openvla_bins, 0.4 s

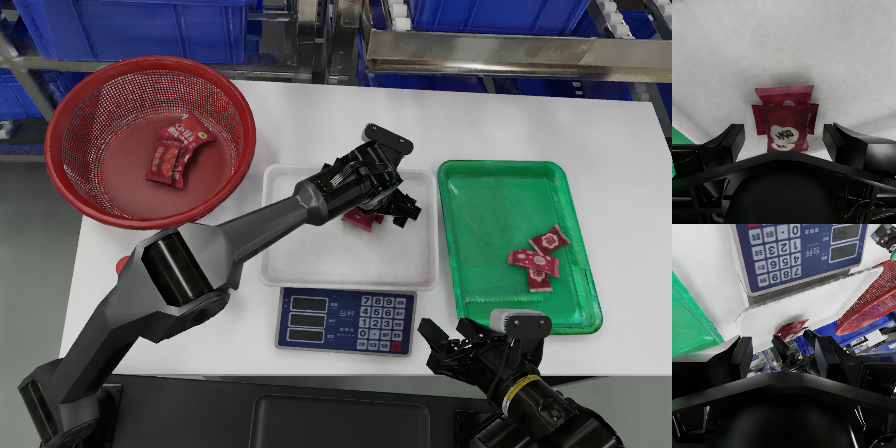R 154 144 685, -44 -39 81, -85 -10 -51, 56. L 56 -42 834, 6 10 99, -89 -44 10, 85. Camera 857, 10 -40 -91

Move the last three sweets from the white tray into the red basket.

128 128 128 128 128 128 169 127 132 137 128 127 128 254
